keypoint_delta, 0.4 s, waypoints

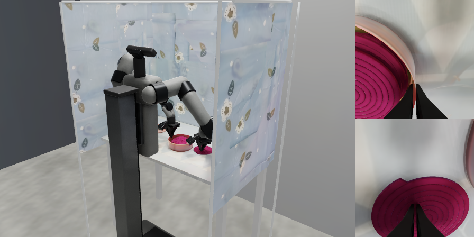R 146 836 1734, -5 99 16, -49 -16 85, 3. L -42 795 1852, 1 100 0, -76 1 65, 3. Camera 852, 0 34 94, 100 0 0

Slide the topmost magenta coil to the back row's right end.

R486508482498502488494502496 L502500499501500498494500504
